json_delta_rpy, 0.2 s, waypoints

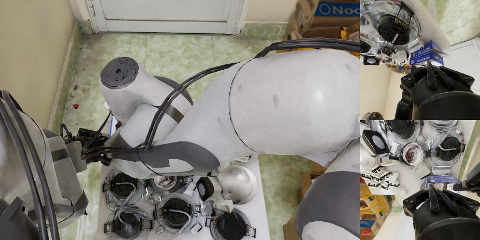R 478 101 82, 11 -2 -99, -1 100 -2, 0. L 473 181 82, 58 -52 -63, 67 75 -1, 0. Camera 111 -4 848, 49 1 -87, 2 -100 0

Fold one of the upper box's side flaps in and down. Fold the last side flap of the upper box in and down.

{"right": {"position": {"x": 2.0, "y": 15.6, "z": 34.5}, "rotation": {"roll": 0.9, "pitch": -1.5, "yaw": 0.6}}, "left": {"position": {"x": -4.4, "y": 12.1, "z": 22.6}, "rotation": {"roll": 0.7, "pitch": 0.2, "yaw": -0.2}, "grip": 0.16}}
